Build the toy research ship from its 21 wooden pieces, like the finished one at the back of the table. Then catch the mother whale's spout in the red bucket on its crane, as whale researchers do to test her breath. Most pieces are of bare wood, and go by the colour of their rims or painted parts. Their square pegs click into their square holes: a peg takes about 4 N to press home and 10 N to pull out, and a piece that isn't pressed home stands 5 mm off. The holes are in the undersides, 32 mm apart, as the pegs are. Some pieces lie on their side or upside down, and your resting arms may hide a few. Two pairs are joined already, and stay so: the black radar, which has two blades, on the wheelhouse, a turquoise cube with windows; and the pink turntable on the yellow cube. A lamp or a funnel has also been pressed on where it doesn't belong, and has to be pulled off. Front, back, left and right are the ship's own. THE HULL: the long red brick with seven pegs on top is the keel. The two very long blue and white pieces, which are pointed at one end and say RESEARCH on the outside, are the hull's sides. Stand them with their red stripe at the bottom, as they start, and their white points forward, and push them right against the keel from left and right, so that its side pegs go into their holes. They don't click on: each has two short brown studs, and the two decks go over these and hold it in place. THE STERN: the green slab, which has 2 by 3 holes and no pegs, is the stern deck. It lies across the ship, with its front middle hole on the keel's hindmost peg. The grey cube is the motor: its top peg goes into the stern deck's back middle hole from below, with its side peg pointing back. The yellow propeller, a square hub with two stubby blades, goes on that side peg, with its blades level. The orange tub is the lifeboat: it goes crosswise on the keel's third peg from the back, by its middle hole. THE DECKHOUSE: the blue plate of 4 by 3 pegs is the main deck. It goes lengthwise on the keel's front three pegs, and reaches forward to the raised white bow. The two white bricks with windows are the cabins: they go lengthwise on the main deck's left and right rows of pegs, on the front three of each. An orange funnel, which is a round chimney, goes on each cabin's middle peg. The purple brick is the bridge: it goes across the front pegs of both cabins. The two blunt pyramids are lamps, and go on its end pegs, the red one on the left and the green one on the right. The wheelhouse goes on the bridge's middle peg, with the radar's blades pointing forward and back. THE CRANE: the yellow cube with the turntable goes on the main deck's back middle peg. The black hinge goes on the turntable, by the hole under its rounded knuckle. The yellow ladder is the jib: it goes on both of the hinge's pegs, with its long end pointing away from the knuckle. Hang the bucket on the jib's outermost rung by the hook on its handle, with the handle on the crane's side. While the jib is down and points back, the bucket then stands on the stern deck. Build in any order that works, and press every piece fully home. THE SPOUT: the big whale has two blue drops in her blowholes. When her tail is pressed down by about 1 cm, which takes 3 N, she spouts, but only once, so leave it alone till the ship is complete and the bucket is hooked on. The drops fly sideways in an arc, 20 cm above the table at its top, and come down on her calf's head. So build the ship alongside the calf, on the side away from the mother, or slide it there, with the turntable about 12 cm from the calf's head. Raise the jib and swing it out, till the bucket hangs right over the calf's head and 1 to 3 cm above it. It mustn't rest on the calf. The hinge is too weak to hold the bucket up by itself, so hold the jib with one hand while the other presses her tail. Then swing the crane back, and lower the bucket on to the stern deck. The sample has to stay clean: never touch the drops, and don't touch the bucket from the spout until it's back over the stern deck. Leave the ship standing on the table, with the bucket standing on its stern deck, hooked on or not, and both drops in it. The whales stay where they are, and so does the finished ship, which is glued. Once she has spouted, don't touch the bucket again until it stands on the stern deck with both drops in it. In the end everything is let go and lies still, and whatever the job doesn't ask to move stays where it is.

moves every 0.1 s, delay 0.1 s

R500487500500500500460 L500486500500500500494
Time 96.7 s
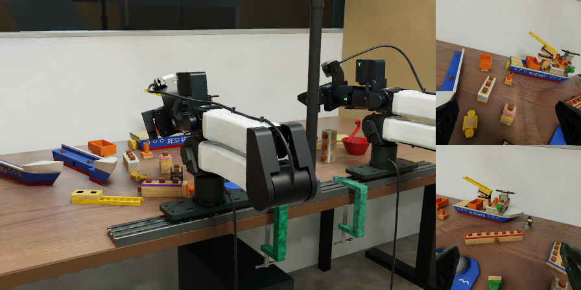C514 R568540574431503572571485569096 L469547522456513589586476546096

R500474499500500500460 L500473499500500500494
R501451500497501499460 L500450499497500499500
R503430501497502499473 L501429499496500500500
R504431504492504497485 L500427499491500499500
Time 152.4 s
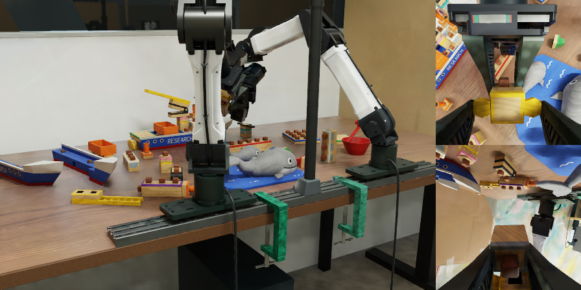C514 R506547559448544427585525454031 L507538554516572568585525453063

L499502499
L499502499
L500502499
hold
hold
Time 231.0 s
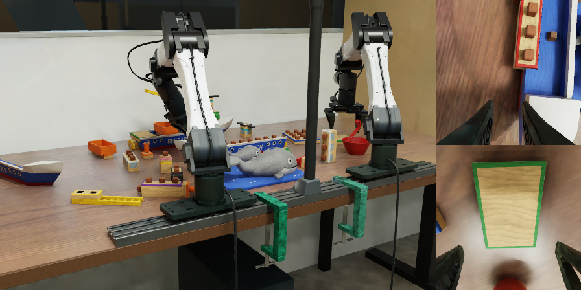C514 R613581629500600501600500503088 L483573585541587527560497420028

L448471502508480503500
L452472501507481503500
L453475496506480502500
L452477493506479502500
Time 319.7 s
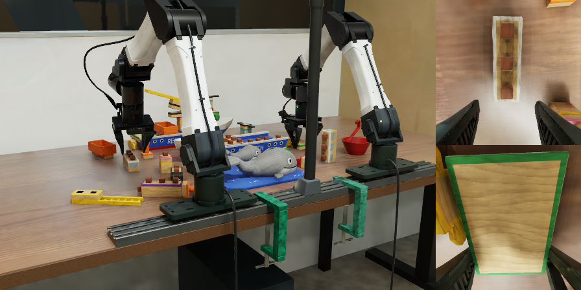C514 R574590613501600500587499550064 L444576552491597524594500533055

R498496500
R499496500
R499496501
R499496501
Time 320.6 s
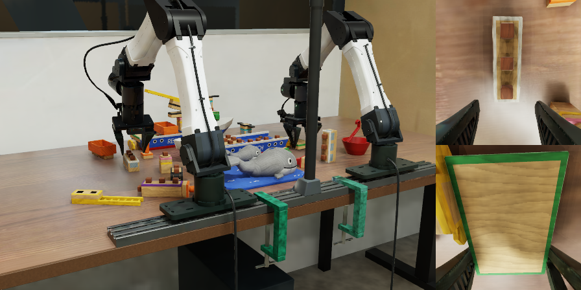C514 R573589612501600500586499550064 L444576552491597524594500533055

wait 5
R500499502
R500499502
R500499502
hold
R499498501
R497498501499500501490
R496498500
R494499500
R495501498
R494501498
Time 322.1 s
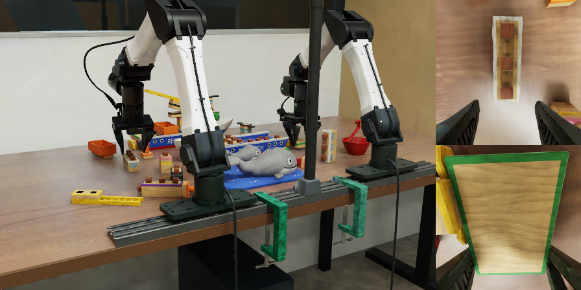C514 R573588613500600500586500550064 L444576552491597524594500533055

R493501497
R492501497
R493502497
R493502497
R495502497
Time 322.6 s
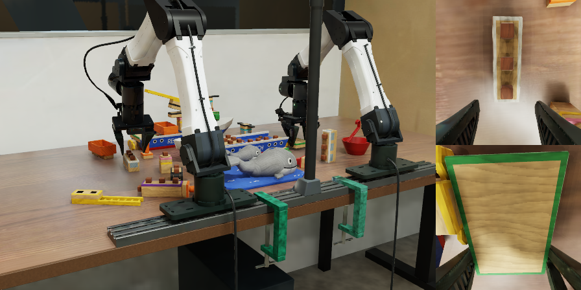C514 R571588612500600500586500551064 L444576552491597524594500533055

R496501498
R497502498
R497502498
R497502498
R497501498
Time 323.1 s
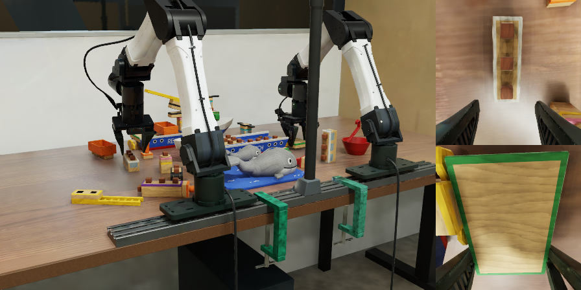C514 R571588612500600500586500551064 L444576552491597524594500533055

R498501499
hold
hold
hold
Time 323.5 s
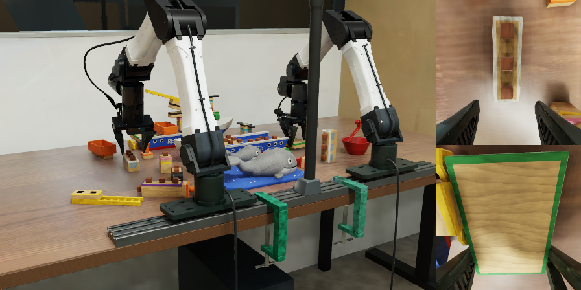C514 R570588612499600500586500550064 L444576552491597524594500533055

R503502501
R506502502
R510502504
R514502505
R517501503
R521501500
R523501489
R526501476
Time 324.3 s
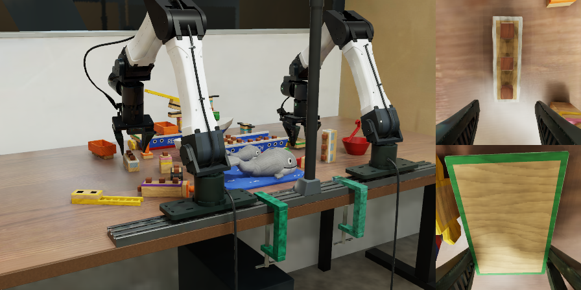C514 R573588612499600500587501550064 L444576552491597524594500533055

R526500466
R525499463
R519500473
R514501473
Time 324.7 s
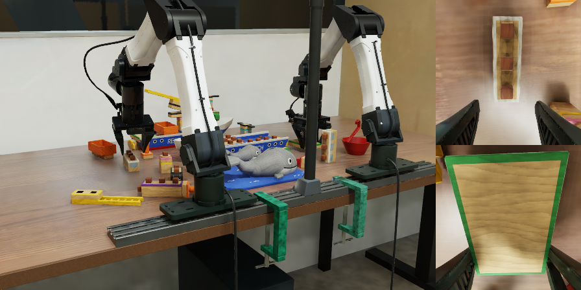C514 R579587602499600499587501550064 L444576552491597524594500533055

R511503470
R505504465
R497503470
R494504479
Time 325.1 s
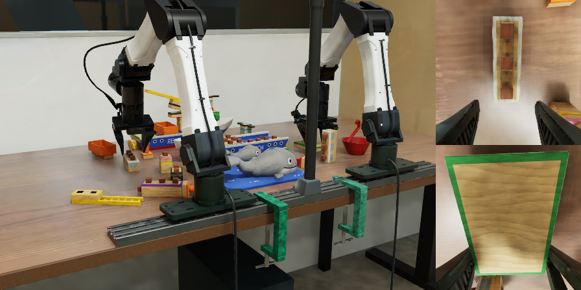C514 R581587594499600499586501551064 L444576552491597524594500533055

R493504483
R493504487
R492504487
R495504489
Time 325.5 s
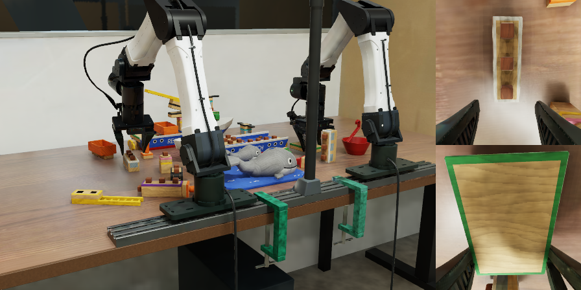C514 R577587590499600500586501552064 L444576552491597524594500533055

R497504491
R497504492
R496505492
R497505493
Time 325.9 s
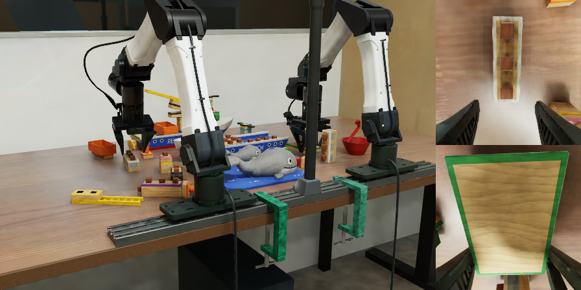C514 R574587588499600500586501551064 L444576552491597524594500533055

R498505494
R498506494
R500506495
R502506496
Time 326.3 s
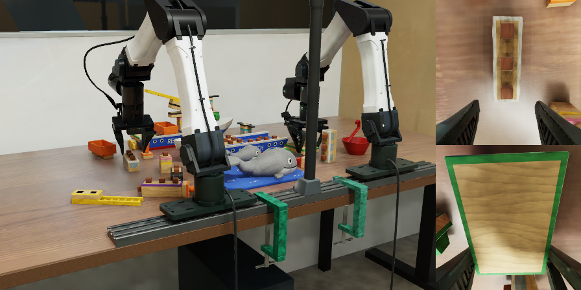C514 R572587588499600500586501551064 L444576552491597524594500533055

R503506496
R503506496
R503506496
R504505495
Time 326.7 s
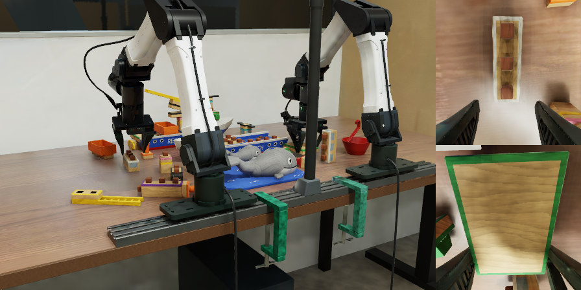C514 R572587588499600501586501550064 L444576552491597524594500533055

R504504496
R502503498
R502502499
R501501499
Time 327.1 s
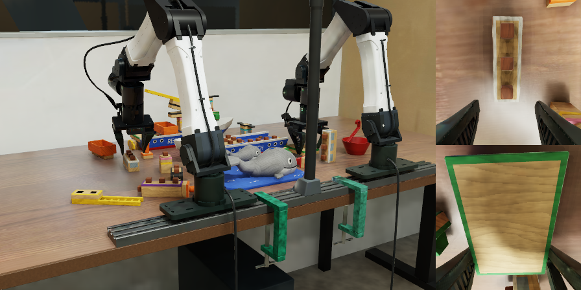C514 R573588587499600500586501550064 L444576552491597524594500533055

R501501499
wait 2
R499501503
R497501505
R496501507
R494500510
R493498512
R492496514
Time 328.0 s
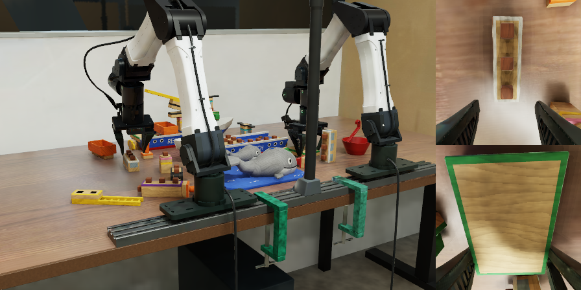C514 R573589587500600498586501550064 L444576552491597524594500533055

R493496512
R493497511
R494497510
R494497510
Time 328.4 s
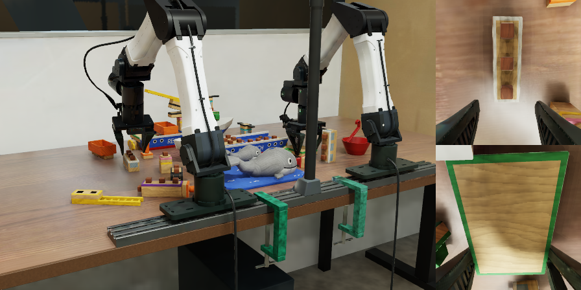C514 R571589589500600499586501550064 L444576552491597524594500533055

R495497509
R496497507
R496497506
R496496506
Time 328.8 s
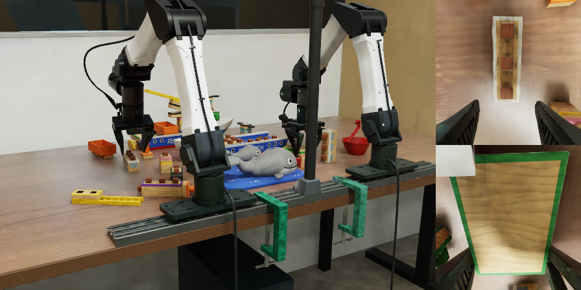C514 R571589590500600499586501550064 L444576552491597524594500533055

R496496506
R496497506
R498498504
R498499503
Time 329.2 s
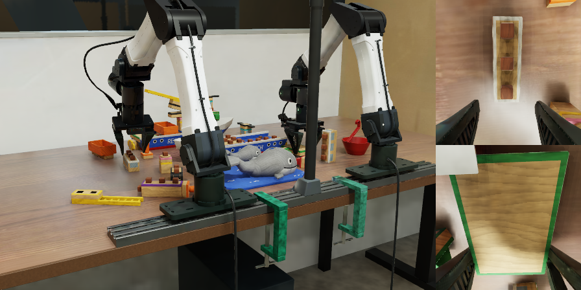C514 R571589590500600499586501550064 L444576552491597524594500533055

R498499503
R499499502
R499499501
hold
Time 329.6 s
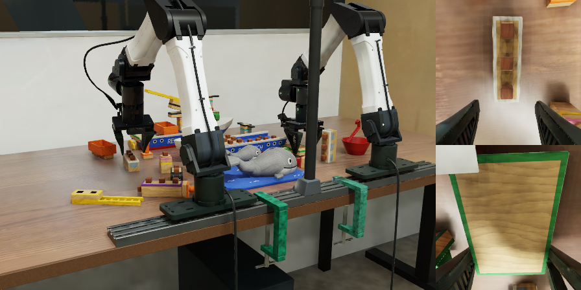C514 R570588591500600499586501550064 L444576552491597524594500533055

hold
R501498498501499501490
R502497495
R505497491
R508496487
R509491484
R510487483
R509480486
R508476487
